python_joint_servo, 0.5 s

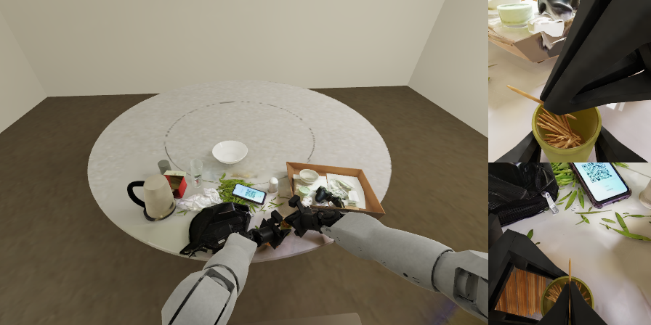R joints -53 -32 87 55 -60 -5 18, 744 -116 76, 53 59 -61, 74 -67 0, 1. L joints 43 -7 -33 -7 9 -26 35, 738 -110 35, 52 -80 -31, -84 -55 0, 43. Torso joints -183. Base. Camera 154 60 860, 77 -1 -64, -1 -100 0
right.servo_j([-0.929, -0.562, 1.523, 0.959, -1.047, -0.079, 0.310])
right.gripper.move(0.001)
left.servo_j([0.751, -0.128, -0.568, -0.117, 0.152, -0.460, 0.606])
left.gripper.move(0.043)
torso.move(-0.183)
base.move(0.000, 0.000, 0.000)

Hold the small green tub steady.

right.servo_j([-0.928, -0.561, 1.524, 0.959, -1.047, -0.078, 0.311])
left.gripper.move(0.040)
